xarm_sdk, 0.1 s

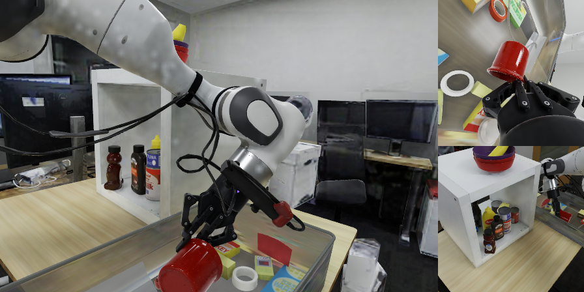R 465 -299 71, -59 33 -74, -44 64 63, 12. Camera 131 -598 360, 81 56 -20, 58 -81 5
arm.set_servo_cartesian([464.9, -299.4, 71.3, 139.3, -13.2, -134.3])
arm.set_gripper_position(118)

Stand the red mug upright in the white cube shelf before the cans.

arm.set_servo_cartesian([463.2, -300.2, 68.3, 139.3, -13.3, -134.3])
arm.set_gripper_position(0)
